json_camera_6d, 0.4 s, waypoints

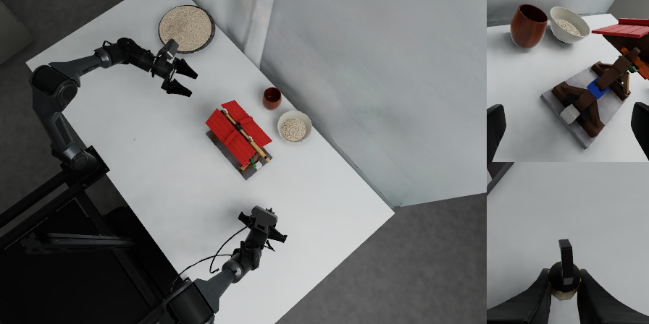R 85 177 1053, 34 -43 84, 89 45 -14, 20. L -182 -269 1065, 85 41 34, -9 74 -66, 97. Camera 1132, 0 -26 -97
{"right": {"position": [0.085, 0.177, 1.053], "rotation": [0.314, -0.787, -0.531, 0.885, 0.445, -0.135], "gripper": 0.020}, "left": {"position": [-0.182, -0.269, 1.065], "rotation": [0.522, -0.532, -0.667, -0.092, 0.742, -0.664], "gripper": 0.097}}

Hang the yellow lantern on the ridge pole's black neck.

{"right": {"position": [0.048, 0.057, 0.998], "rotation": [0.455, -0.681, -0.574, 0.691, 0.676, -0.254], "gripper": 0.000}, "left": {"position": [-0.182, -0.269, 1.064], "rotation": [0.522, -0.531, -0.667, -0.094, 0.742, -0.664], "gripper": 0.097}}
